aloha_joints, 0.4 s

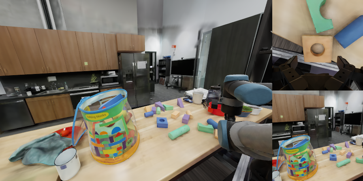R joints -243 -142 154 -101 -93 -76, 174 -73 57, -5 -1 -100, 23 -97 0, 85. Camera 116 563 431, 80 -53 -27, -57 -82 -7
[-4.234, -2.483, 2.689, -1.763, -1.621, -1.328, 1.00]

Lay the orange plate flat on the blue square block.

[-4.236, -2.400, 2.797, -1.953, -1.618, -1.330, 1.00]
